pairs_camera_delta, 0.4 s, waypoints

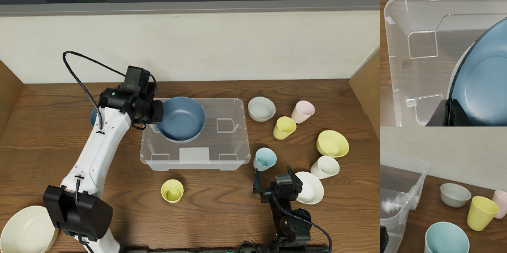R 263 141 726, -2 -83 55, 98 -14 -17, 93. L -114 -35 764, 22 8 97, 98 -2 -22, 4. Camera 883, 1 -49 -87

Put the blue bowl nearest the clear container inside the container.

R: position x=+0 y=+0 z=+0 | L: position x=+30 y=+34 z=+59 rotation rx=-3.7 ry=-3.2 rz=-2.0 grip=-4
